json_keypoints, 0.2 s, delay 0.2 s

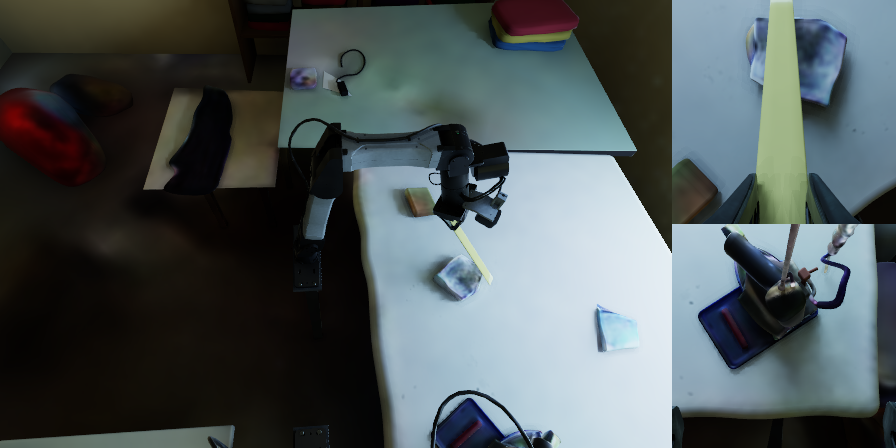R 274 -306 319, 49 2 -87, 2 -100 -1, 98. L 371 235 218, 25 -15 -96, -56 -83 -2, 25. Camera 55 -208 967, 3 52 -85, 100 -6 0
{"right": {"points": [215.2, -308.9, 423.8, 272.2, -247.1, 319.7, 275.0, -365.3, 318.2]}, "left": {"points": [340.7, 253.0, 332.6, 358.3, 216.5, 217.4, 383.5, 253.4, 218.2]}}

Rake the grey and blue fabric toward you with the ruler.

{"right": {"points": [215.2, -308.9, 423.8, 272.1, -247.1, 319.7, 274.9, -365.2, 318.2]}, "left": {"points": [342.8, 247.7, 337.7, 369.9, 217.4, 224.4, 381.4, 233.7, 224.5]}}
